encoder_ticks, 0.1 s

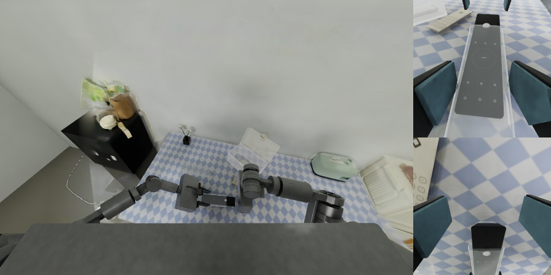R joints 135 -91 12 87 44 -99 -4, 312 -163 60, -1 -5 -100, -99 11 1, 73. L joints -100 -91 142 -80 -52 50 59, 328 1 45, -4 -82 -57, -100 5 1, 54. Torso joints 12. Base. Camera 72 -3 764, 68 0 -73, 0 -100 -1
3581,1011,2182,3034,2546,917,2004,73,912,1008,3662,1137,1453,2621,2722,54,12,0,0,2048

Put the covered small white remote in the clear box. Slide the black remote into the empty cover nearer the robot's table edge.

3594,1025,2205,3085,2564,868,2019,77,920,1021,3609,1146,1297,2611,2861,45,12,0,0,2048
